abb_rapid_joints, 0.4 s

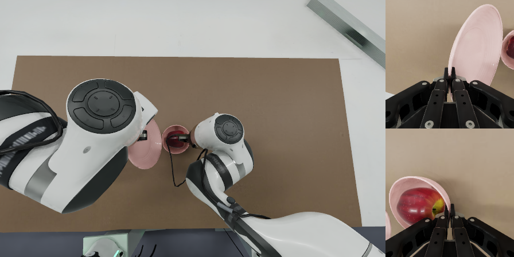R joints 17 21 18 -109 8 138 33, 525 3 65, 2 26 -96, -6 -96 -26, 5. L joints -10 6 -24 -97 17 92 -37, 511 205 249, -3 30 -95, 6 -95 -30, 6. Camera 465 3 759, 16 -2 -99, 0 -100 2
T_ROB_R: MoveAbsJ [16.9,21.2,18.2,-108.7,7.7,137.6,33.0], vmax, fine, tool0;
T_ROB_R: g_MoveTo 5.4;
T_ROB_L: MoveAbsJ [-9.7,5.5,-24.5,-97.2,17.0,92.1,-36.9], vmax, fine, tool0;
T_ROB_L: g_MoveTo 5.9;

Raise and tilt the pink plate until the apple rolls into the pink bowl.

T_ROB_R: MoveAbsJ [16.8,20.9,18.3,-109.3,7.9,137.9,33.0], vmax, fine, tool0;
T_ROB_R: g_MoveTo 0.3;
T_ROB_L: MoveAbsJ [-9.5,4.8,-24.6,-97.7,17.0,92.3,-36.8], vmax, fine, tool0;
T_ROB_L: g_MoveTo 0.0;
